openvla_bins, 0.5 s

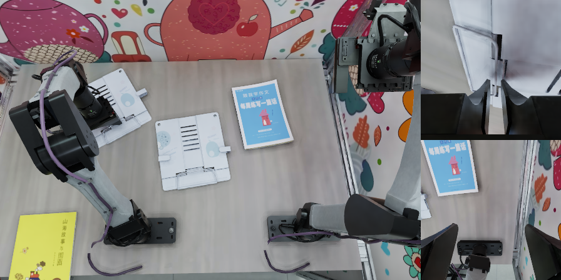R 305 -114 564, -1 -15 99, 100 -2 0, 87. L -306 -62 859, 7 45 89, -52 -75 42, 14. Camera 810, -1 -35 -94

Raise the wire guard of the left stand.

128 128 128 128 128 128 255 128 128 128 128 128 128 41
